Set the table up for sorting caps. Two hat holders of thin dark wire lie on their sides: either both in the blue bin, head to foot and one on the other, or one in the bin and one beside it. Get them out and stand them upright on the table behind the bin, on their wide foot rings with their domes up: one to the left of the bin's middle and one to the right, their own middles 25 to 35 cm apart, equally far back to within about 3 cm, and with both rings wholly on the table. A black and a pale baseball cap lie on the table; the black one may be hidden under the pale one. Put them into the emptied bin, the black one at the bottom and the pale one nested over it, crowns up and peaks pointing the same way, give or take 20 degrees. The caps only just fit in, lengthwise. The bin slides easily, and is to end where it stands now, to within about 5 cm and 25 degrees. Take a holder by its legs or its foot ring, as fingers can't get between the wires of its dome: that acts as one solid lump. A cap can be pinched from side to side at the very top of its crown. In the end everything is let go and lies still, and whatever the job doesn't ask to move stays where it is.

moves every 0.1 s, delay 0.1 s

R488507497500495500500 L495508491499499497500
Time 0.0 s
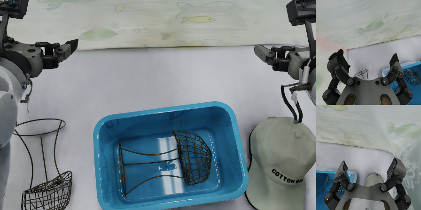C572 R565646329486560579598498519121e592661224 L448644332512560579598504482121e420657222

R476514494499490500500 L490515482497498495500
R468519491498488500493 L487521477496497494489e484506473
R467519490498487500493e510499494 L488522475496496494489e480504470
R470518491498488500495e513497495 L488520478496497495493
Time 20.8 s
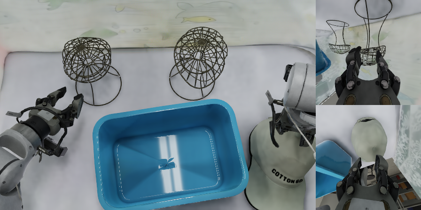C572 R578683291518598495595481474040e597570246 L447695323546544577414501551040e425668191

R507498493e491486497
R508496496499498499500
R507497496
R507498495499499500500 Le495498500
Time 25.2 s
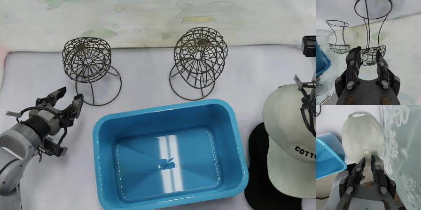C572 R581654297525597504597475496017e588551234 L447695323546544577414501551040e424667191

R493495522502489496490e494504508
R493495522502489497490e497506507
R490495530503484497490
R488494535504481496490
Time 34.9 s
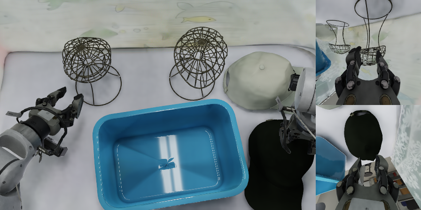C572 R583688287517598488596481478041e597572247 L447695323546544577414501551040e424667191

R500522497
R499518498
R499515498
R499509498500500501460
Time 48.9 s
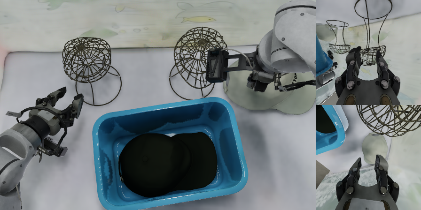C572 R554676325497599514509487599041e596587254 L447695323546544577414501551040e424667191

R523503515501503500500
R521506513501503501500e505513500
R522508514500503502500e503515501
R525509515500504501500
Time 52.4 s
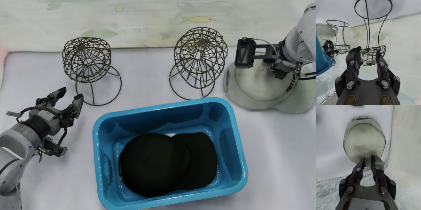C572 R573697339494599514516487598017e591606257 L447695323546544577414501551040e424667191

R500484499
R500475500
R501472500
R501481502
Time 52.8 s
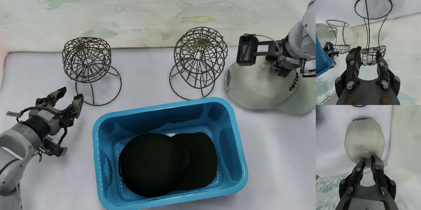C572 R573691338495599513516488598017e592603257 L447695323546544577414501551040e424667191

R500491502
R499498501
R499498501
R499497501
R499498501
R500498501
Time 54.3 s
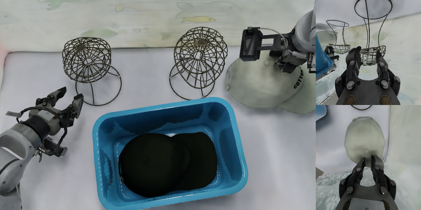C572 R572681335494599511517490598017e596596255 L447695323546544577414501551040e424667191

R496449484498500501490
R496447482498500501490
R494446481498500500490
R492447480498499500490e510477486
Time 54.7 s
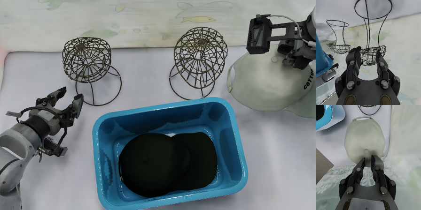C572 R570662328492599506517495598016e601584250 L447695323546544577414501551040e424667191

R485450480498498499490e507478487
R479452479
R471458478500496499490
R466462477500495498490
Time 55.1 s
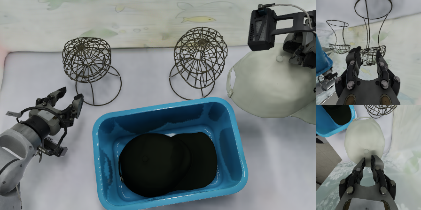C572 R563642319492600503516498599016e602575246 L447695323546544577414501551040e424667191

R464474480500495498490
R467483483501495499490
R469489483501496499490e485479494
R481493490e486481495
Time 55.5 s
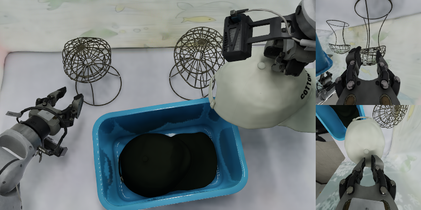C572 R550633311493600503510498599016e599567243 L447695323546544577414501551040e424667191

R482496491501497498490
R475498487501497498490
R466497482501496499490
R478497489501497499490
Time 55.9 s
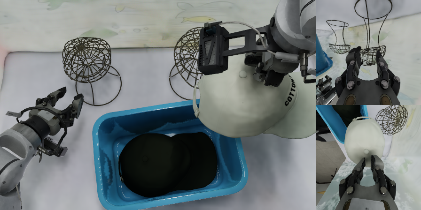C572 R540631306495600504506496600016e594562242 L447695323546544577414501551040e424667191

R479499490501497500490
R473501486501496500490e485489497
R466501482502495500490e481487497
R480501489501497498490
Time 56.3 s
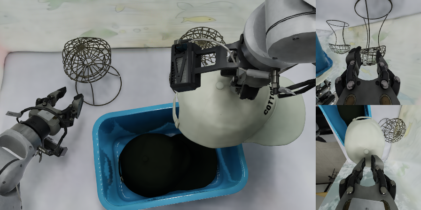C572 R529630301494600506501494600016e590559241 L447695323546544577414501551040e424667191

R481502489501497499490
R474502486502497500490
R467503481502495500490
R479502488501497500490
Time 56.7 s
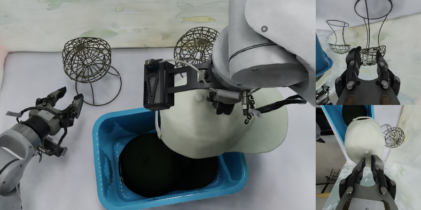C572 R520631295494599508497492600016e585556241 L447695323546544577414501551040e424667191

R480504487500497500490
R475506484501497500490
R468507479501495500490
R481504486501497500490
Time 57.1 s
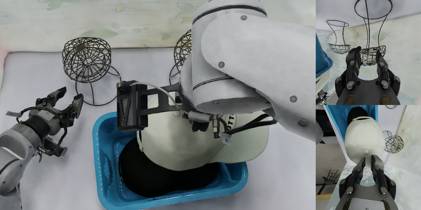C572 R510633289493599509493490599016e580555241 L447695323546544577414501551040e424667191

R483508487501497501490
R481511487
R480512485500497500490
R484511487500497500490
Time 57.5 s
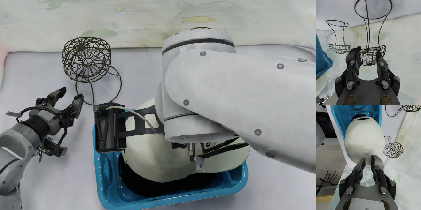C572 R502635284492599511490488599016e576554241 L447695323546544577414501551040e424667191

R488512491
R492512494
R495511496500499500490e498507506
R496509496e500507506
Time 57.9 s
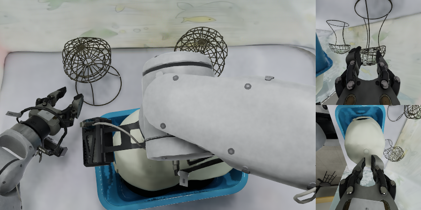C572 R498639281491599511488488599016e573555243 L447695323546544577414501551040e424667191

R496508496
R497507497
R497507497500499500490
R497507497
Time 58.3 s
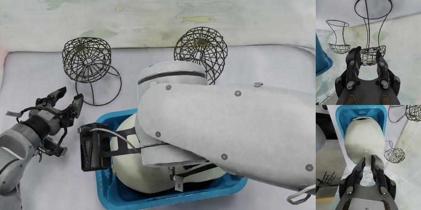C572 R497642280491599511487488598016e572557244 L447695323546544577414501551040e424667191

R498505498
R499503499
R500502500
hold
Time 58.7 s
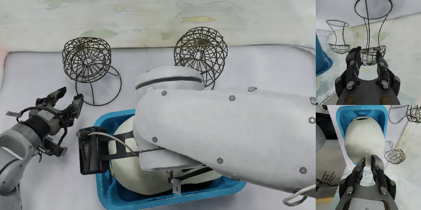C572 R496643279491599511487488598016e571557245 L447695323546544577414501551040e424667191

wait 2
R501510500
R501518500
R502526498
R501529499
R502534498
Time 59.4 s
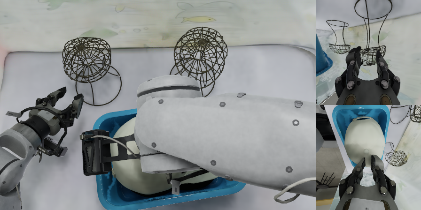C572 R496651279490599512487487598016e570560247 L447695323546544577414501551040e424667191

R502537498
R502538497e498524516
R501538497e498527516
R500527496
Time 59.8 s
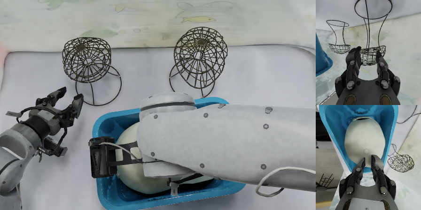C572 R496665280491599512487487598016e568566251 L447695323546544577414501551040e424667191

R500527498
R500530500
R502525498
R501521498
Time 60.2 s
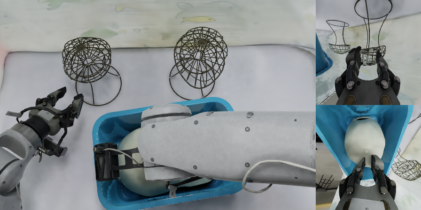C572 R496676279491599511487488598016e567573255 L447695323546544577414501551040e424667191

R500519501
R501518499
R501513500e501513505
R501511500e502512504
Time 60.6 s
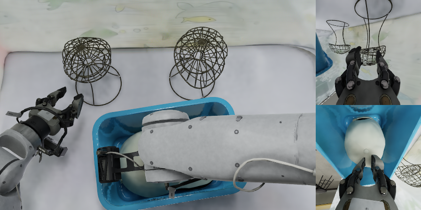C572 R496683279491599511486488598016e565577257 L447695323546544577414501551040e424667191

R500509499
R499508499
R500508500
R501508500
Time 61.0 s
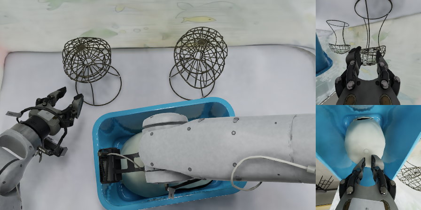C572 R496686279491599511487488598016e565581258 L447695323546544577414501551040e424667191

R501508500
R500506500
R500503500
hold
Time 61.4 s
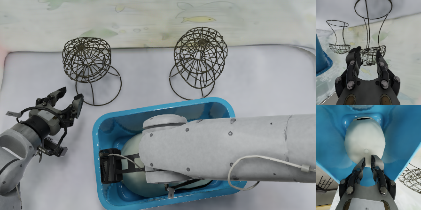C572 R496689279491599511487488598016e564582258 L447695323546544577414501551040e424667191

hold
hold
R500501500501500500526
R500500500501500500526
R501500499500499500521
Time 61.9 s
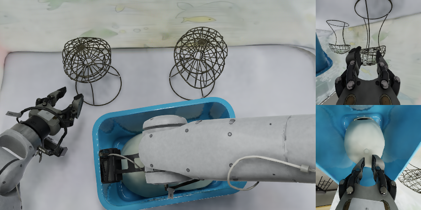C572 R496689279491599512487487598028e564582258 L447695323546544577414501551040e424667191

R501500499499499500505
hold
hold
hold
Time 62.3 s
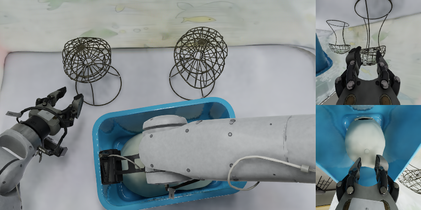C572 R496689279490599511486488598041e565582258 L447695323546544577414501551040e424667191

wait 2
R500486500
R500473500
R505459505
R513454507
R528457512
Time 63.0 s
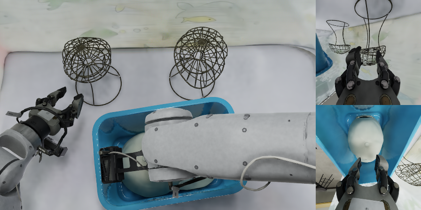C572 R498679279491599510486489598041e569576256 L447695323546544577414501551040e424667191

R539462514502500500500e547487487
R540471514e544494488
R531477511
R530479510
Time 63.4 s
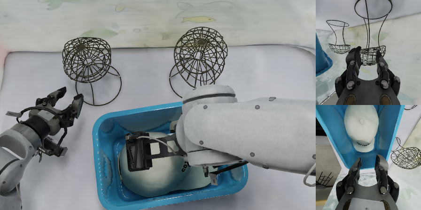C572 R512666283492599511486488598041e584571251 L447695323546544577414501551040e424667191

R520486507
R525483508
R536476509500500499500
R539474512
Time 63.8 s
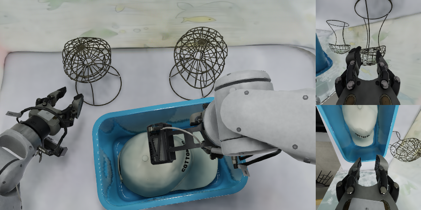C572 R523659286492599510485488598041e594568247 L447695323546544577414501551040e424667191

R533477510501502500500e528502484
R518487506e517505492
R504494503
R499498501
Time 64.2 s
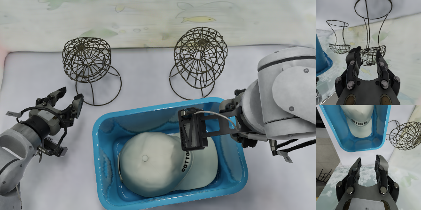C572 R534653289493599511487488598041e603568241 L447695323546544577414501551040e424667191

R499498501
R499498501
R499498501
hold
hold
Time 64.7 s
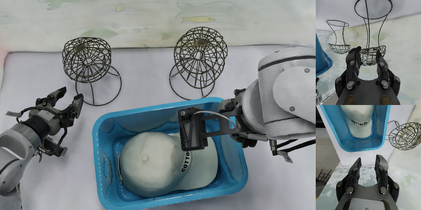C572 R534652289492599511487488598041e603568241 L447695323546544577414501551040e424667191

hold
hold
hold
hold
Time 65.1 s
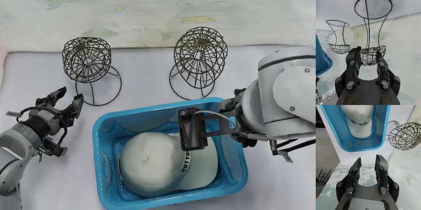C572 R534652289492599511487488598041e603568241 L447695323546544577414501551040e424667191

hold
hold
hold
hold
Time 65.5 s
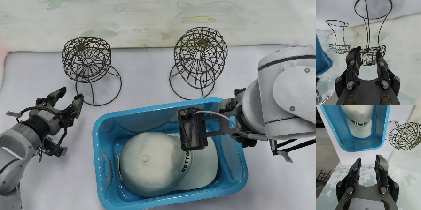C572 R534652289492599511487488598041e603568241 L447695323546544577414501551040e424667191

hold
hold
hold
hold
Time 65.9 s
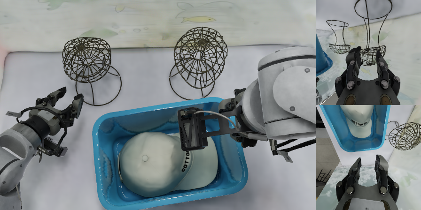C572 R534652289492599511487488598041e603568241 L447695323546544577414501551040e424667191

done
